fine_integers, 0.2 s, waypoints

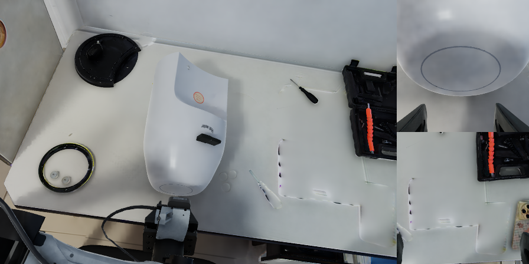R 274 -444 312, 46 0 -89, -2 -100 -1, 98. L 121 9 98, 88 6 -48, 7 -100 1, 57. Camera -9 2 720, 47 -3 -88, 14 -98 11
27432,-44370,31230,-30469,311,-7435,9820,12132,950,9758,-26722,-1010,-15927,5747

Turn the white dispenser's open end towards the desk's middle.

27431,-44370,31231,-30469,311,-7436,9820,12206,1079,9415,-26212,-687,-16373,5608
